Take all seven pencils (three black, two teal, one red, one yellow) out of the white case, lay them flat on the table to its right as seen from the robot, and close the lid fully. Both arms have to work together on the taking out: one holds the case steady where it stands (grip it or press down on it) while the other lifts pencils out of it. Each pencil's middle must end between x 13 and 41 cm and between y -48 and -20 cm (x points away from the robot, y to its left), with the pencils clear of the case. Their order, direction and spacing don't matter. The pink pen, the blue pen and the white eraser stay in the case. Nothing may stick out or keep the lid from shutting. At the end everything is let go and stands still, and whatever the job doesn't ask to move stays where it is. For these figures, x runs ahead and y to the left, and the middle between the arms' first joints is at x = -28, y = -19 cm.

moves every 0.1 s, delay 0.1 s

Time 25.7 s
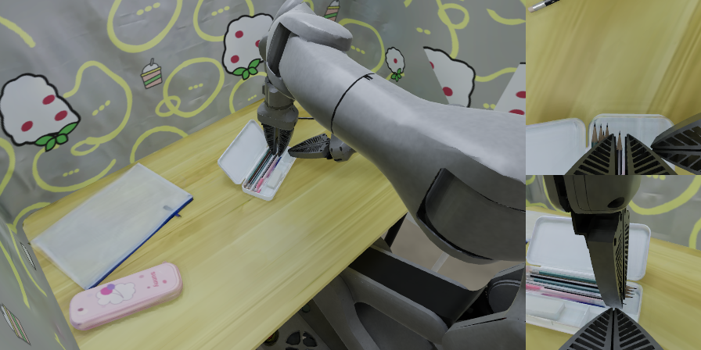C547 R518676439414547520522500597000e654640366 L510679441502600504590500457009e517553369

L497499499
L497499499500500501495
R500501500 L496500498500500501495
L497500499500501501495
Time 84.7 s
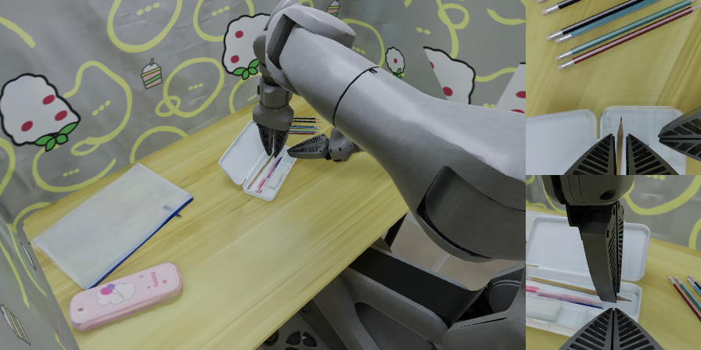C547 R518676439414546520523499597000e654640366 L507679440502600503590500457012e519552369

R502503499
R502503499
R501503499
R501503499 L500500500500500500495
R502503499 L500500500500500500495
R502503499 L500501500500500500495
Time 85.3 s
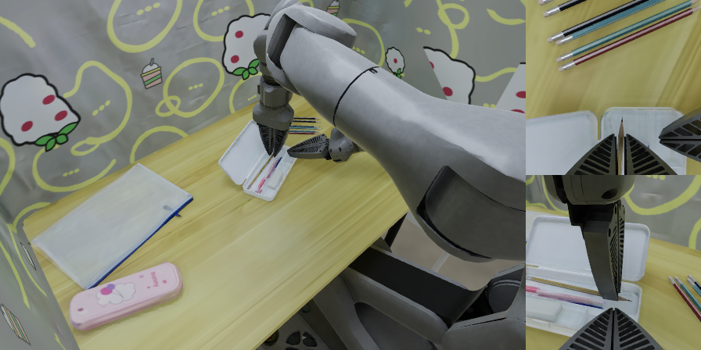C547 R518676439414546520523499597000e654640366 L507679441502600503590500457005e519552369

R501503499
R501503499 L500502499
R502503499 L500502499
R502503499 L500502499e505500502
R501503499 L500502499e505500502
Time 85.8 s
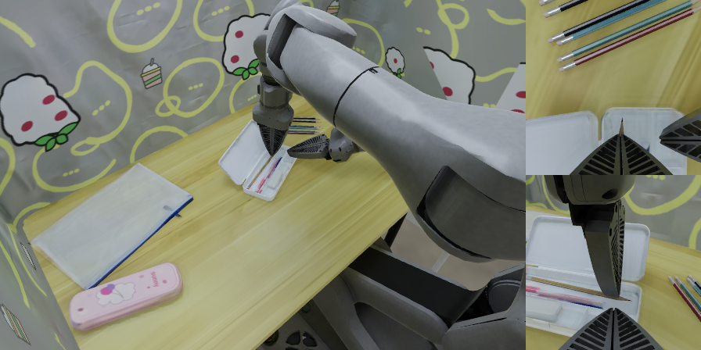C547 R518676439414546520523499597000e654640366 L506679441502600503590500457000e519552369

R501503499 L500495500
R502503499 L500489499
R502503499 L502477500
R502503499 L503469501
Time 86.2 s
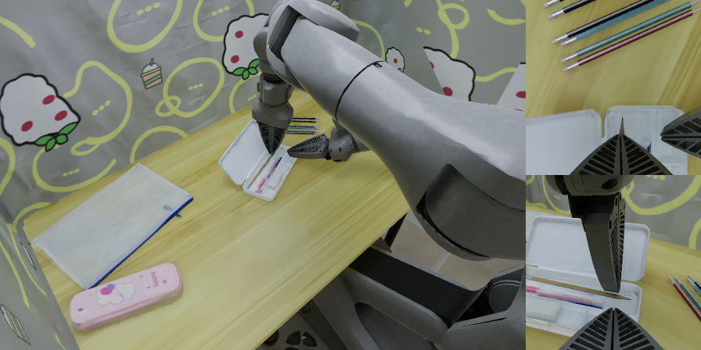C547 R518676439414546520523499597000e654640366 L506676441501600503590501456000e520550369

R501503499 L502478501
R501503499 L502491500
R502503499 L503499498
R502503499 L504500498
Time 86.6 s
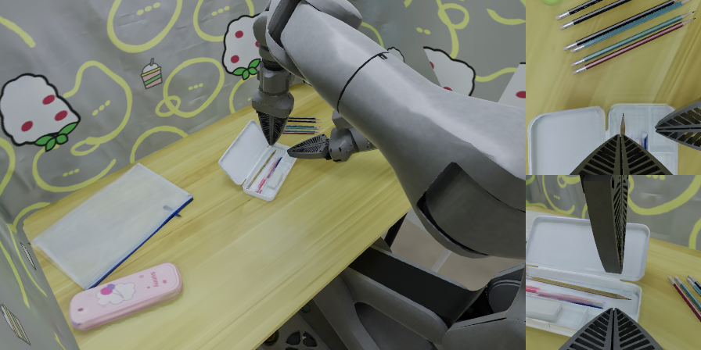C547 R518676439414546520523499597000e654640366 L506670441501600504590501456000e520546369

R501503499 L503500499
R501503499
R502503499
R502503499
R501503499
R501503499
R502503499
R502503499
R501503499
R501503499 L501506501500500500512
R502503499 L502512502501501500512
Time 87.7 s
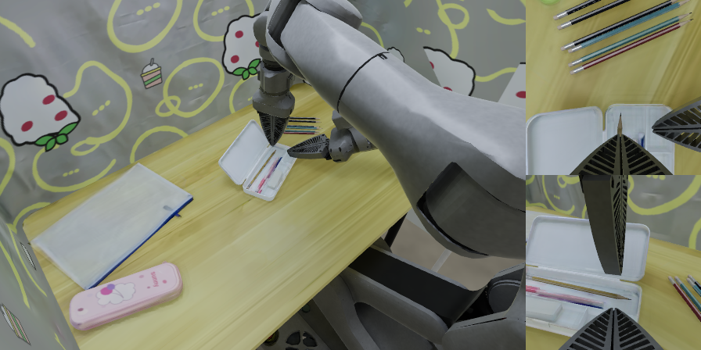C547 R518676439414546520523499597000e654640366 L506670441502600503590500457003e520546369

R502503499 L502516501500501500509
R501503499 L503516500
R501503499 L500513501
R502503499 L499511501
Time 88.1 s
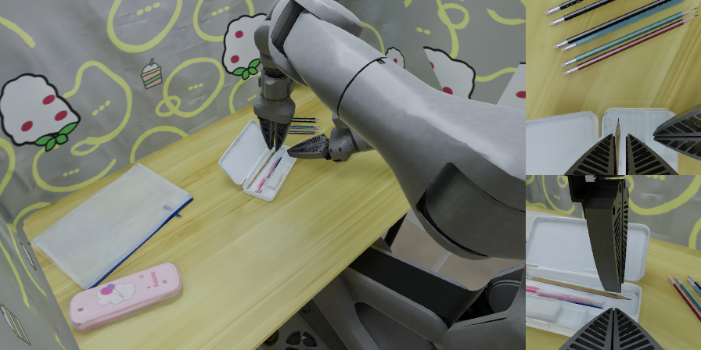C547 R518676439414546520523499597000e654640366 L507675441502600503590499457011e521549370

R502503499 L498508501
R501503499 L498507500
R501503499 L498506501
R502503499 L498505501
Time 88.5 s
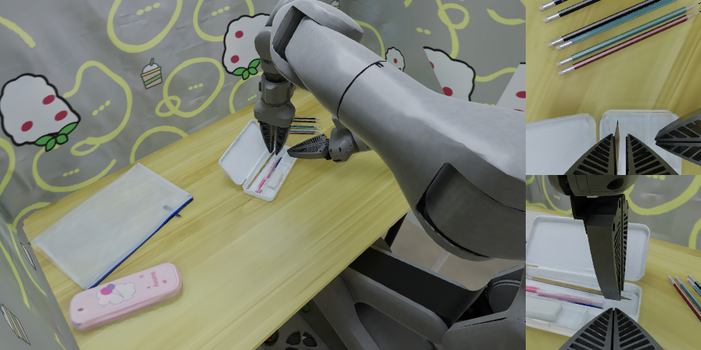C547 R518676439414546520523499597000e654640366 L508677441502600503590499457011e521551370

R502503499 L498505501
R501503499 L498504500
R501503499 L498504501
R502503499 L498504501
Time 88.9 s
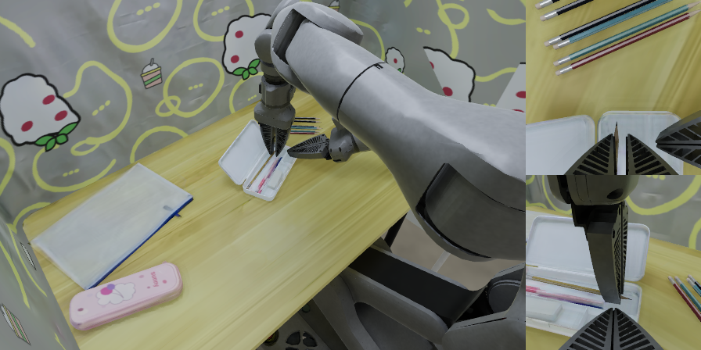C547 R518676439414546520523499597000e654640366 L508679441502600503590499457011e522552370

R502503499 L498504500
R501503499 L498504500
R501503499 L498504500501501501495
R502503499 L498504500501501501495
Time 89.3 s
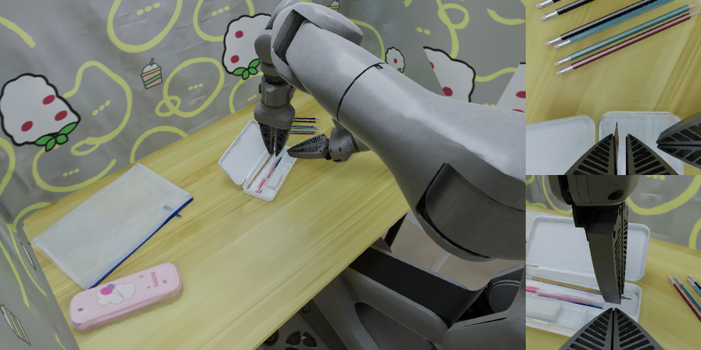C547 R518676439414546520523499597000e654640366 L507679442502600504590500457008e522552370

R502503499 L501503499500501500495e504499502
R501503499 L500502499e506500502
R501503499
R502503499 L502502497e503504501
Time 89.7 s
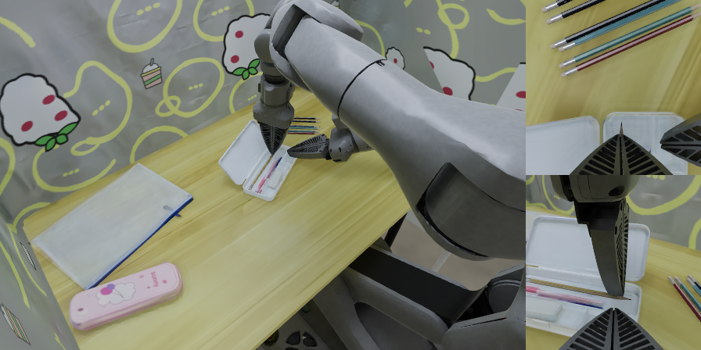C547 R518676439414546520523499597000e654640366 L507678442501600504590501457000e522551370

R502503499 L502501497
R502503499
R501503499 L501494500500500500507e499496499
R501503499 L500488501e499492498
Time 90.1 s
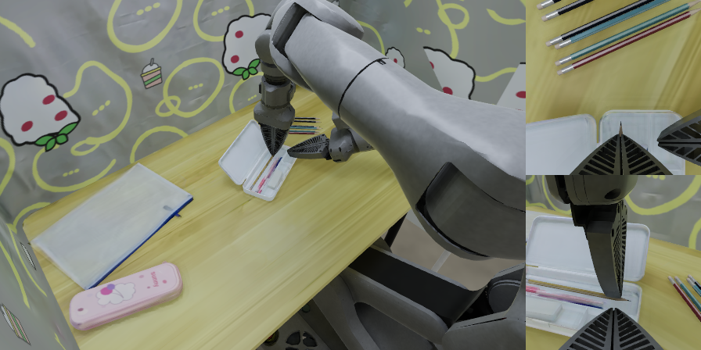C547 R518676439414546520523499597000e654640366 L507678441501600504590500456000e522549370

R502503499 L500476502
R502503499 L500469502
R501503499 L499478502
R501503499 L499491501
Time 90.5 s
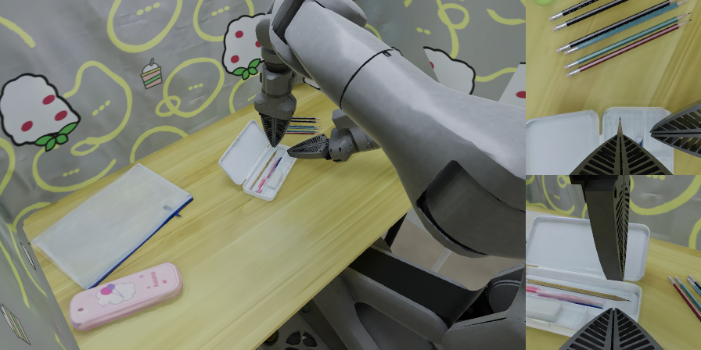C547 R518676439414546520523499597000e654640366 L507670442501600504590500457000e522546369

R502503499
R502503499
R501503499
R501503499
R502503499
R502503499
R501503499
R501503499
R502503499
R502503499
R501503499
R501503499
R502503499
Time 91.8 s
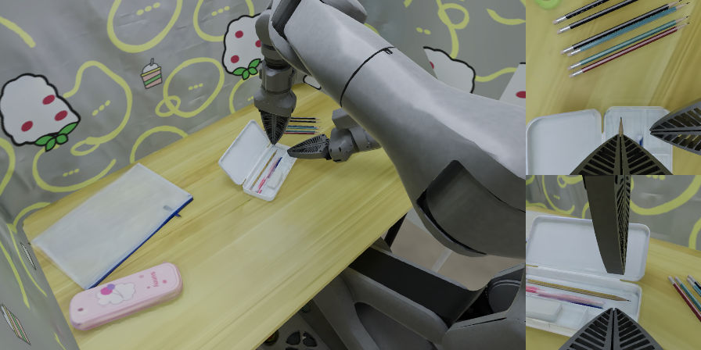C547 R518676439414546520523499597000e654640366 L507669442501600504590500456000e521545369

R502503499 L500507499500500500514
R501503499 L501512499500500500512
R501503499 L501511498500500500507
R502503499 L501510500
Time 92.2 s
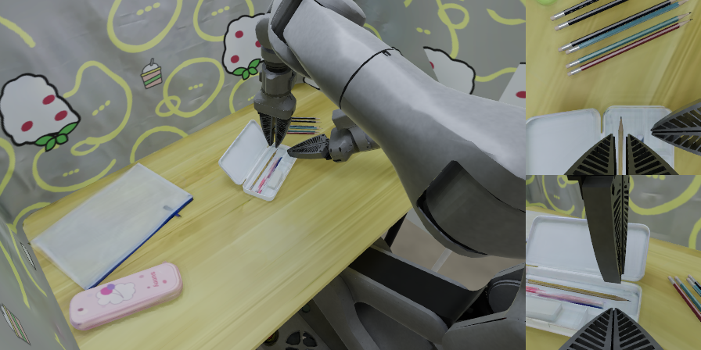C547 R518676439414546520523499597000e654640366 L507671441501600504590501457011e521546369

R502503499 L501510501
R501503499 L500510501
R501503499 L499507501
R502503499 L498506501
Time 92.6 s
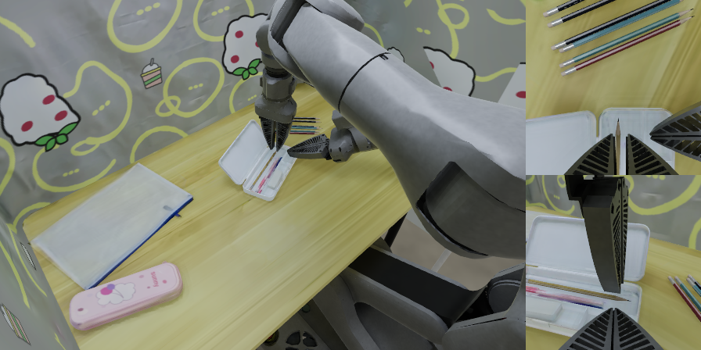C547 R518676439414546520523499597000e654640366 L508674441502600504590500457011e521547369

R502503499 L498507502
R501503499 L498507502
R501503499 L498507501
R502503499 L497506501
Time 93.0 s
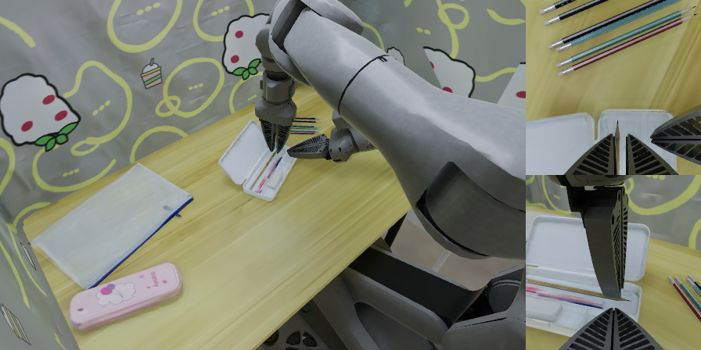C547 R518676439414546520523499597000e654640366 L508676441502600504590500457011e521549370

R502503499 L497504501
R501503499 L497503501
R501503499 L497502502e505500502
R502503499 L498502501e505500502
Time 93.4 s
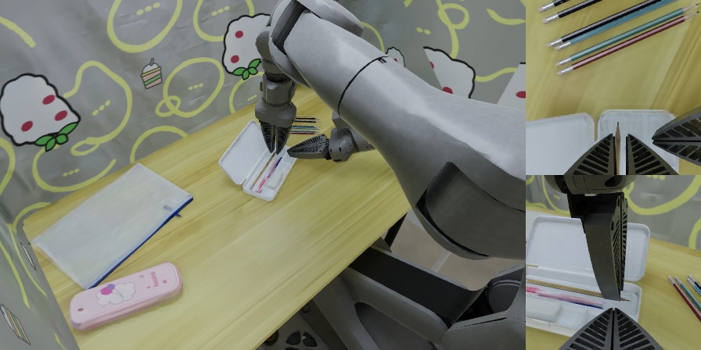C547 R518676439414546520523499597000e654640366 L508677441502600503590500457011e521549370

R502503499 L500498504
R501503499 L499499503
R501503499 L497500501
R502503499 L498500500
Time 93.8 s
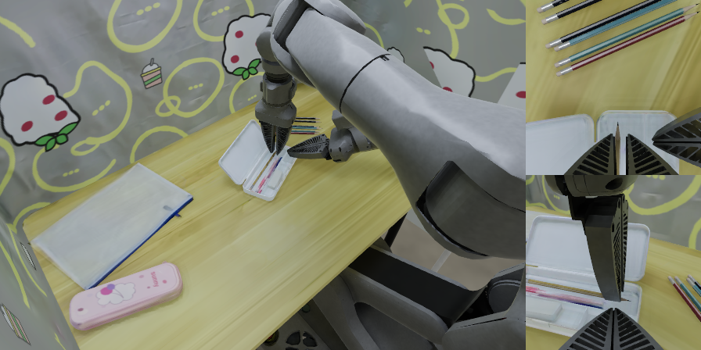C547 R518676439414546520523499597000e654640366 L508677441502600504590500457011e522549370

R502503499 L498500500
R501503499
R501503499
R502503499
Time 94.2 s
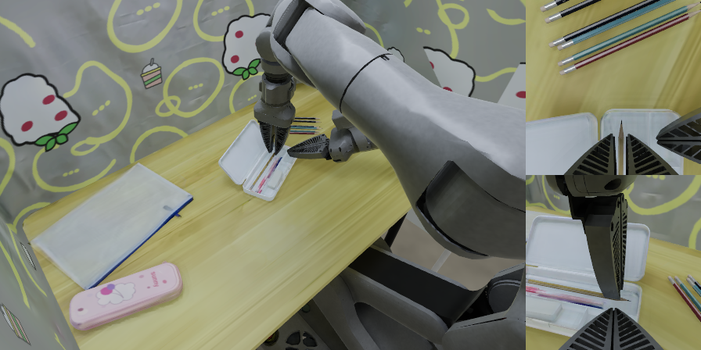C547 R518676439414546520523499597000e654640366 L507677441501600504590501457011e522549370

R502503499
R501503499
R501503499
R502503499
R502503499 L501502501
R501503499 L501504501
R501503499 L500505500
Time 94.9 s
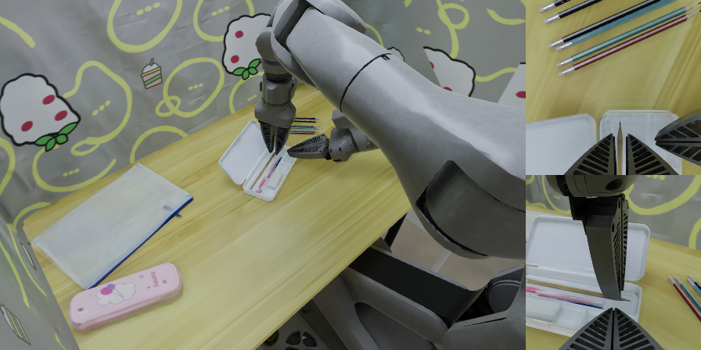C547 R518676439414546520523499597000e654640366 L508677442501600504590501457011e523549370

R502503499 L499505499
R502503499 L498504500
R501503499 L498504500
R501503499 L498503500
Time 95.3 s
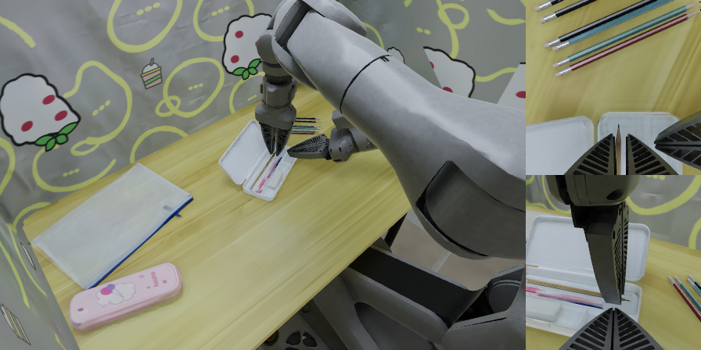C547 R518676439414546520523499597000e654640366 L508679441502600504590500457011e523550370

R502503499 L498503500
R502503499 L498502500
R501503499 L498502500
R501503499 L497501500
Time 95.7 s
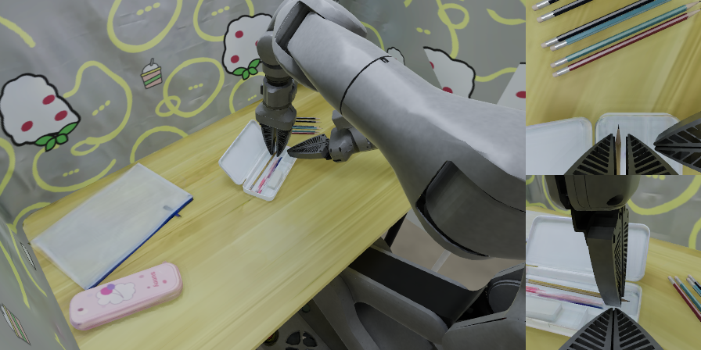C547 R518676439414546520523499597000e654640366 L508680441502600504590500457011e523551371

R502503499 L497501500
R502503499 L497501500
R501503499 L497501500
R501503499 L497500500
R502503499
R502503499
R501503499
R501503499
R502503499
R502503499
R501503499 L500500500500500500495
R501503499 L500500500500500500495
R502503499 L500500500500500500495
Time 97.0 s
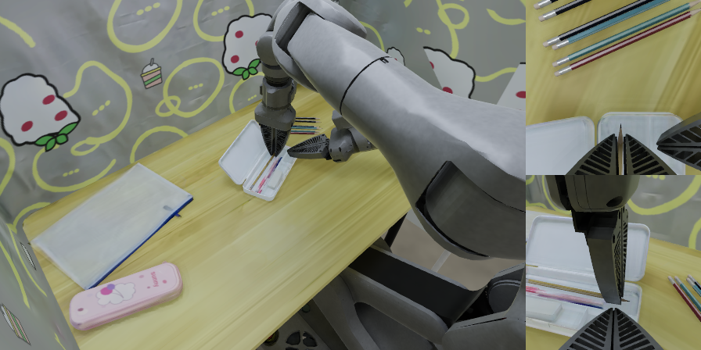C547 R518676439414546520523499597000e654640366 L508680441501600504590500457006e523551371

R502503499 L500500500500500500495
R501503499 L500500500500500500495
R501503499 L500500500500500500495
R502503499 L500500500500500500507
R502503499
R501503499
